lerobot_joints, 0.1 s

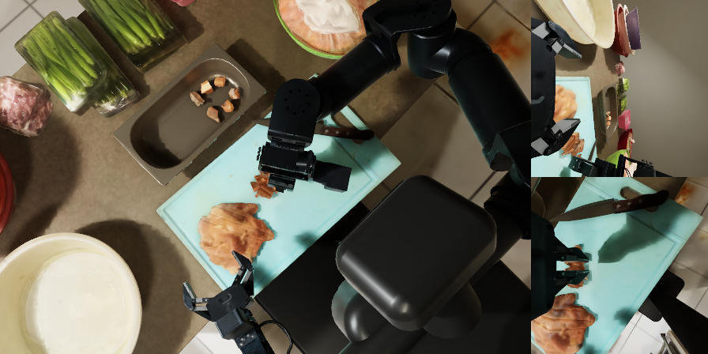R joints -68 -29 91 -108 28 -42 82, 288 -24 56, 0 0 -100, -54 84 0, 17. L joints 70 12 6 -151 9 4 -2, 260 222 139, 96 -16 -24, -17 -99 -1, 107. Camera 206 108 1012, 11 -11 -99, -68 -73 0
{"right_j1.pos": -67.5, "right_j2.pos": -29.2, "right_j3.pos": 91.2, "right_j4.pos": -108.5, "right_j5.pos": 28.5, "right_j6.pos": -42.3, "right_j7.pos": 82.4, "right_grip.pos": 16, "left_j1.pos": 70.5, "left_j2.pos": 12.5, "left_j3.pos": 6.2, "left_j4.pos": -151.2, "left_j5.pos": 8.7, "left_j6.pos": 3.9, "left_j7.pos": -1.8, "left_grip.pos": 100}

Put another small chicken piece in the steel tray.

{"right_j1.pos": -70.0, "right_j2.pos": -28.9, "right_j3.pos": 88.8, "right_j4.pos": -106.1, "right_j5.pos": 24.3, "right_j6.pos": -38.1, "right_j7.pos": 84.5, "right_grip.pos": 11, "left_j1.pos": 70.5, "left_j2.pos": 12.5, "left_j3.pos": 6.2, "left_j4.pos": -151.2, "left_j5.pos": 8.7, "left_j6.pos": 3.9, "left_j7.pos": -1.8, "left_grip.pos": 100}
